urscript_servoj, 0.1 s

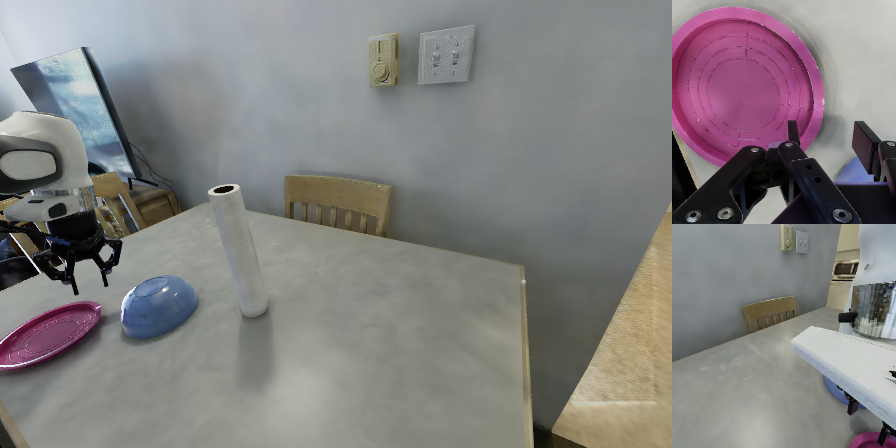R joints 30 18 -1 -130 11 139 123, 424 255 82, -18 3 -98, 95 -26 -18, 44. Camera 286 -468 429, 76 47 -45, 49 -87 -8
servoj([0.5151, 0.3135, -0.0123, -2.2761, 0.1970, 2.4279, 2.1398])
rq_move(128)

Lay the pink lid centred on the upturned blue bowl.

servoj([0.5097, 0.4019, 0.0116, -2.2909, 0.2273, 2.5449, 2.1184])
rq_move(131)
